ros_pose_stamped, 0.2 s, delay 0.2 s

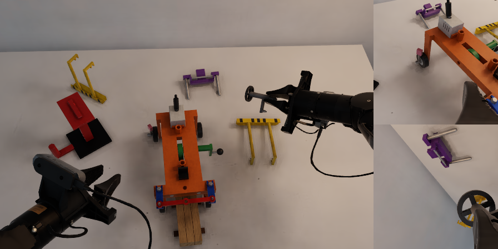R 494 -190 165, 57 62 -53, -82 38 -44, 12. L 271 164 241, 72 -50 -48, -52 -85 9, 33. Camera 15 26 813, 54 -2 -84, -3 -100 0
right_pose: {position: {x: 0.4936, y: -0.1898, z: 0.1653}, orientation: {x: -0.554, y: 0.679, z: 0.068, w: 0.477}}
right_gripper: {position: 0.0118}
left_pose: {position: {x: 0.2715, y: 0.1644, z: 0.2407}, orientation: {x: 0.833, y: -0.211, z: 0.480, w: 0.176}}
left_gripper: {position: 0.0328}

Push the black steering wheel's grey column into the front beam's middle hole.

right_pose: {position: {x: 0.4378, y: -0.1349, z: 0.1821}, orientation: {x: -0.519, y: 0.699, z: 0.180, w: 0.457}}
right_gripper: {position: 0.0000}
left_pose: {position: {x: 0.2776, y: 0.1712, z: 0.2465}, orientation: {x: 0.799, y: -0.260, z: 0.535, w: 0.087}}
left_gripper: {position: 0.0385}
